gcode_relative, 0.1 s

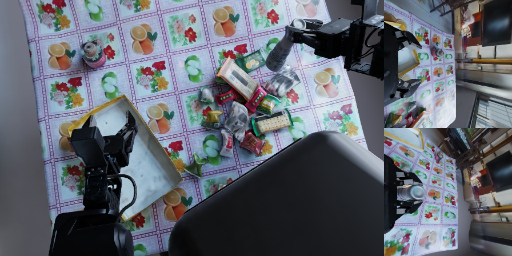R 351 -360 222, 77 22 -60, 4 -95 -30, 37. L 398 108 186, 80 -38 -46, -42 -91 4, 76. Camera 159 36 890, 17 -10 -98, -51 -86 0

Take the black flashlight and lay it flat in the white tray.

T1 G91 G1 X4.6 Y28.2 Z0.4 A3.7 B0.6 C4.5 S0.0
T2 G91 G1 X-14.5 Y-20.5 Z6.0 A-0.4 B-0.7 C-2.8 S75.9
